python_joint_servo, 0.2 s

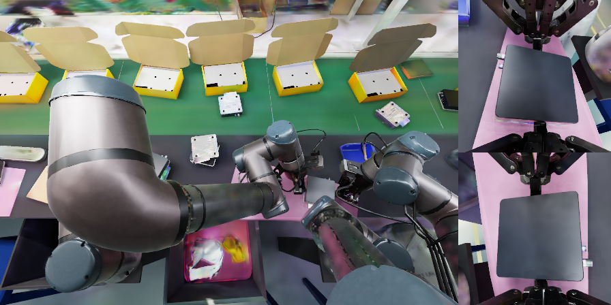R joints 47 -116 151 -108 -89 63, 204 -392 41, -21 20 -96, 93 -25 -25, 0. L joints 18 -53 101 -158 -118 -156, 224 -270 32, -35 -43 -83, -93 24 26, 0. Camera 72 5 750, 39 0 -92, 0 -100 0
right.servo_j([0.814, -2.029, 2.641, -1.892, -1.560, 1.105])
right.gripper.move(0.000)
left.servo_j([0.311, -0.931, 1.761, -2.757, -2.055, -2.719])
left.gripper.move(0.000)

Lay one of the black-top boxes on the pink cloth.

right.servo_j([0.800, -2.019, 2.649, -1.901, -1.560, 1.091])
left.servo_j([0.305, -0.919, 1.755, -2.769, -2.056, -2.723])
